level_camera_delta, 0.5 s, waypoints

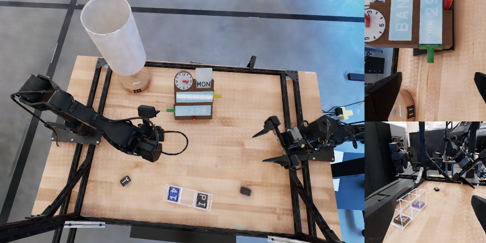R 268 687 152, -96 -1 -27, -27 3 96, 80. L -92 775 276, 43 63 64, 3 70 -71, 80. Camera 905, 0 94 34, 100 0 0

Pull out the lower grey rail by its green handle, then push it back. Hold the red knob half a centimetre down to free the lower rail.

R500500500 L526548558502501503500
